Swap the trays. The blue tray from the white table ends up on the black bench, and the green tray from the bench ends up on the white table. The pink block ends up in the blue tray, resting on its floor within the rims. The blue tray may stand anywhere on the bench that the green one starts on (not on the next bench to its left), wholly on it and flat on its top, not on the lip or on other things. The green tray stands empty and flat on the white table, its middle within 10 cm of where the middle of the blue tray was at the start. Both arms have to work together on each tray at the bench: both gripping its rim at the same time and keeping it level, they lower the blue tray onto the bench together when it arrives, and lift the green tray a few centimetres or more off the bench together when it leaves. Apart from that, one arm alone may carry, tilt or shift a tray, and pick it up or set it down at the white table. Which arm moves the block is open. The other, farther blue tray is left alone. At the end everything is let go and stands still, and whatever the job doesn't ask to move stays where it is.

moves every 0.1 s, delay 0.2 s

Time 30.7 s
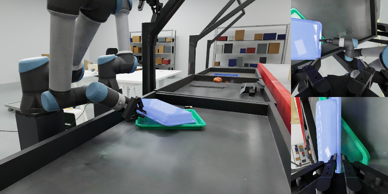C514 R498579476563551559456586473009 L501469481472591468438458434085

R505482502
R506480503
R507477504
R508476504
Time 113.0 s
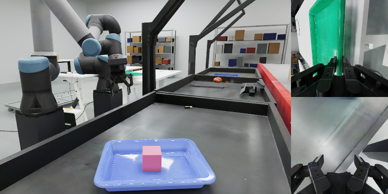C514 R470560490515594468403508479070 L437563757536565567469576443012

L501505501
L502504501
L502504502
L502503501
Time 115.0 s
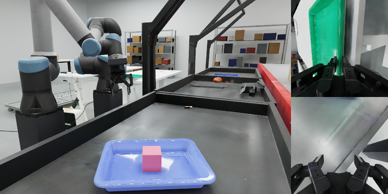C514 R470560490515594468403508479070 L438569758536564567470577443012

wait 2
L500503500
L500504500
L500505500
L501503500
L500502500500500500516
L500500500500500500516
L500500500500500500516
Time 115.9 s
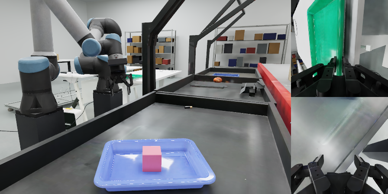C514 R470560490515594468403508479070 L438570758536564567470576443012

L500500500500500500508
L498499496
L496498493
L494496489
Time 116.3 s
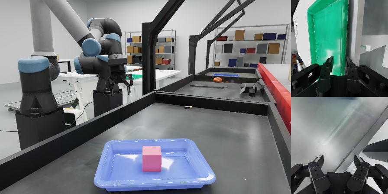C514 R470560490515594468403508479070 L438571758536564567469576443028

L493494487
L493493488
L490485484
L488478480
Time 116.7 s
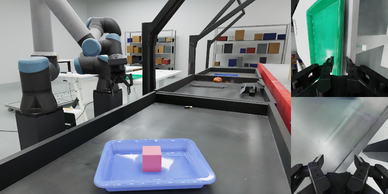C514 R470560490515594468403508479070 L436570753536565567469576443028

L485464474
L485457474
L485450474
L486450475
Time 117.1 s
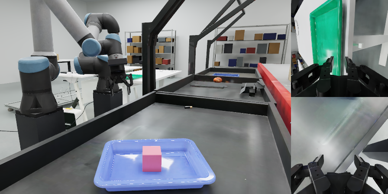C514 R470560490515594468403508479070 L433562747536565567469576443028

L487453478
L488456480
L491465485
L493471487
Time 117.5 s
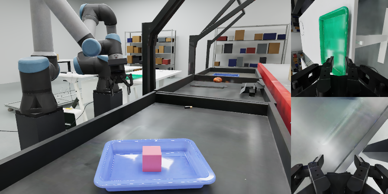C514 R470560490515594468403508479070 L428544738536565567469576443028

L496484493
L497492496
L498498498
L498499499
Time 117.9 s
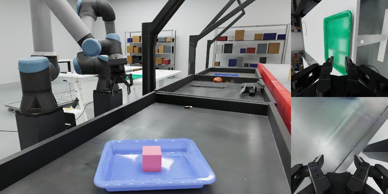C514 R470560490515594468403508479070 L426537735536565567469576443028

hold
hold
hold
L500500499500500500540
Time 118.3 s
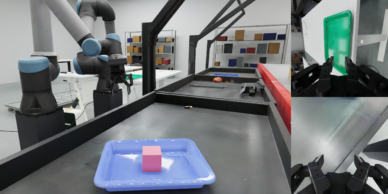C514 R470560490515594468403508479070 L426537735536564567469576443028

L500500500500500500540
L500500500500500500540
L500499500500500500540
L500500500500500500534
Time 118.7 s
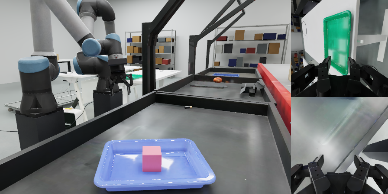C514 R470560490515594468403508479070 L426537735536564567469576443046

L500500500500500500522
L500500500500500500511
hold
hold
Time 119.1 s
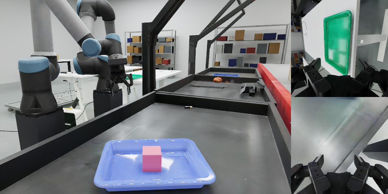C514 R470560490515594468403508479070 L426537735536564567469576443085

hold
hold
hold
hold
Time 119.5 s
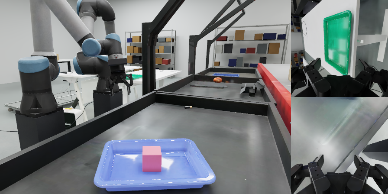C514 R470560490515594468403508479070 L426537735536564567469576443085

hold
hold
hold
hold
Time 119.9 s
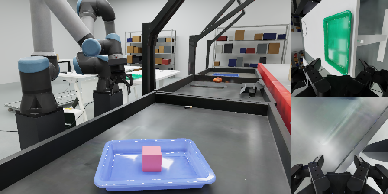C514 R470560490515594468403508479070 L426537735536564567469576443085

hold
hold
hold
hold
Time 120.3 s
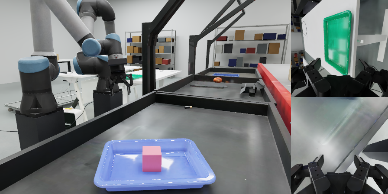C514 R470560490515594468403508479070 L426537735536564567469576443085

done
